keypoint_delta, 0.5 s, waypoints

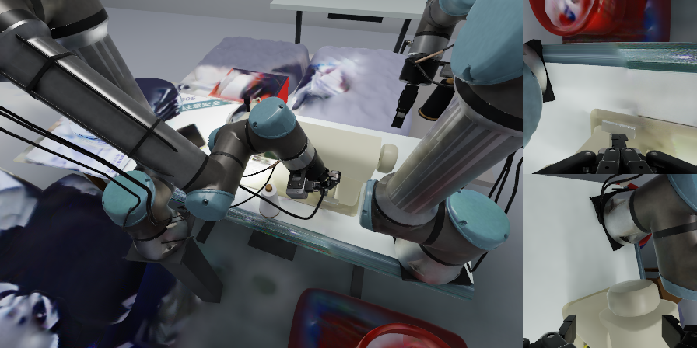R 341 443 501, -25 82 -51, -47 -57 -68, 87. L 143 542 369, 46 88 7, -85 42 32, 1. Camera 664, -4 78 62, 100 5 0

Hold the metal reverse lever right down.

R498526490467487463514454468 L499502499507497500499500503
